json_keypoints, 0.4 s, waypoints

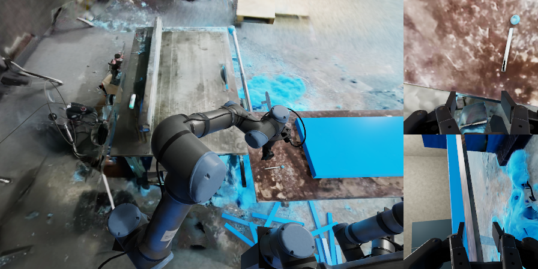R 205 -800 679, 87 -44 -20, -18 9 -98, 40. L 411 -230 752, 0 0 -100, -94 -34 0, 62. Camera -179 24 1732, 56 4 -83, 10 -99 2
{"right": {"points": [99.9, -747.2, 703.2, 210.1, -803.3, 708.1, 199.2, -797.6, 649.1]}, "left": {"points": [410.5, -229.7, 872.0, 372.2, -244.3, 752.0, 449.5, -215.9, 752.1]}}

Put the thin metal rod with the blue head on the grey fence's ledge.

{"right": {"points": [100.0, -747.3, 703.3, 210.1, -803.3, 707.8, 199.2, -797.6, 649.4]}, "left": {"points": [377.0, -307.2, 864.7, 336.8, -315.6, 744.6, 417.4, -298.0, 744.7]}}
